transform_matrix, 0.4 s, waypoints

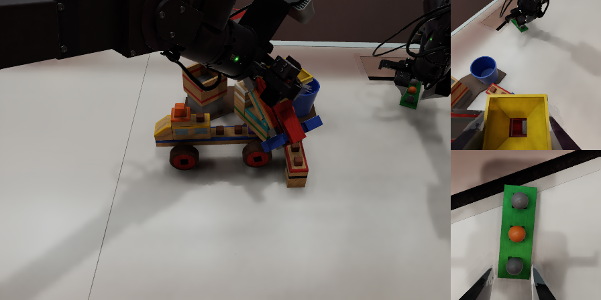R 553 -364 32, 36 -15 -92, -35 -94 1, 35. L 358 -46 215, 41 -68 -61, -85 -52 1, 56. Camera -74 40 533, 68 -2 -74, 0 -100 2
right matrix: 0.863 -0.354 0.361 0.553 -0.323 -0.935 -0.146 -0.364 0.389 0.009 -0.921 0.032; gripper: 0.035
left matrix: 0.325 -0.852 0.411 0.358 -0.517 -0.524 -0.677 -0.046 0.792 0.008 -0.611 0.215; gripper: 0.056

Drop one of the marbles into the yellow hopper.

right matrix: 0.861 -0.358 0.361 0.555 -0.326 -0.934 -0.147 -0.364 0.389 0.009 -0.921 0.026; gripper: 0.034
left matrix: 0.325 -0.854 0.408 0.356 -0.518 -0.521 -0.679 -0.045 0.792 0.009 -0.611 0.213; gripper: 0.015
